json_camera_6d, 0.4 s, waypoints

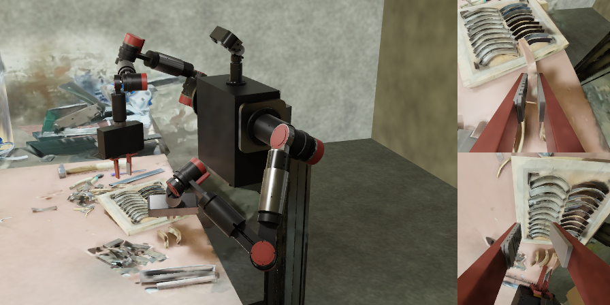R -338 64 1722, -1 94 34, 75 -22 62, 34. L -177 190 1642, -14 35 93, 99 -4 16, 10. Base. Head -9 49. Camera 814, 0 -94 -34
{"right": {"position": [-0.338, 0.064, 1.722], "rotation": [-0.661, -0.262, 0.703, 0.750, -0.224, 0.622], "gripper": 0.034}, "left": {"position": [-0.177, 0.190, 1.642], "rotation": [-0.096, -0.935, 0.340, 0.986, -0.043, 0.160], "gripper": 0.010}, "base": [0.000, 0.000, 0.000], "head": [-0.149, 0.849]}

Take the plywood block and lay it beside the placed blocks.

{"right": {"position": [-0.338, 0.064, 1.722], "rotation": [-0.661, -0.263, 0.702, 0.750, -0.224, 0.622], "gripper": 0.034}, "left": {"position": [-0.117, 0.206, 1.629], "rotation": [-0.066, -0.937, 0.342, 0.996, -0.040, 0.082], "gripper": 0.000}, "base": [0.000, 0.000, 0.002], "head": [-0.148, 0.847]}
